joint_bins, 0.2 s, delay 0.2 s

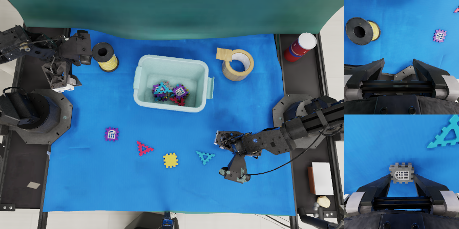R joints 22 5 43 -3 46 -51, -87 -217 22, 7 -4 -100, 27 96 -2, 44. L joints 36 -37 45 -6 71 28, 103 296 185, 3 -20 -98, -99 -16 0, 61. Camera -158 20 819, 21 -2 -98, 1 -100 2

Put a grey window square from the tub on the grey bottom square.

128 127 128 128 128 128 255 109 152 115 132 117 103 255
